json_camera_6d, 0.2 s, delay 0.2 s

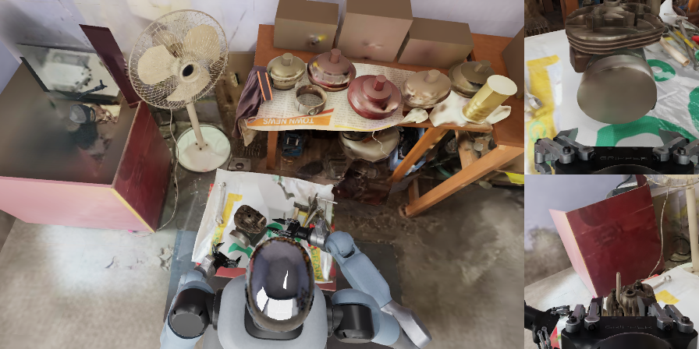R 41 211 1295, -86 -18 48, 48 -60 64, 45. L -136 352 1434, 46 -24 86, 80 52 -29, 104. Camera 1472, 2 -50 -87
{"right": {"position": [0.041, 0.211, 1.295], "rotation": [-0.170, -0.782, -0.600, 0.482, -0.597, 0.641], "gripper": 0.045}, "left": {"position": [-0.136, 0.352, 1.434], "rotation": [0.376, -0.822, -0.428, 0.804, 0.519, -0.290], "gripper": 0.104}}

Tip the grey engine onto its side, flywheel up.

{"right": {"position": [0.030, 0.209, 1.300], "rotation": [-0.172, -0.782, -0.598, 0.481, -0.597, 0.642], "gripper": 0.047}, "left": {"position": [-0.132, 0.349, 1.444], "rotation": [0.378, -0.822, -0.426, 0.803, 0.520, -0.290], "gripper": 0.104}}
